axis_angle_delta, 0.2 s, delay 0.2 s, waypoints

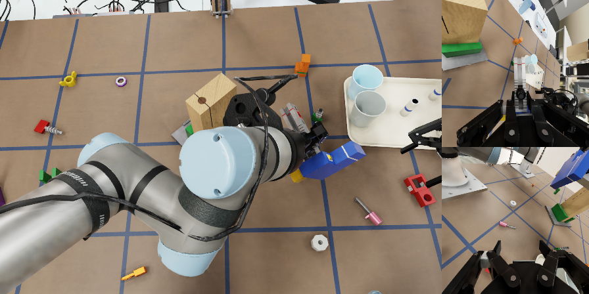R 418 -419 110, -21 70 -69, 74 57 35, 87. L 422 -161 247, 40 -52 -76, 25 -73 63, 27. Camera 170 -22 809, 41 3 -91, -2 -100 -4

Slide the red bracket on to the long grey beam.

right position: -0.2 -11.0 -5.0; rotation: 0.24 0.80 -0.55 33.0; gripper: 8.8
left position: -0.3 -1.9 0.5; rotation: -0.39 -0.16 -0.90 21.2; gripper: 0.0
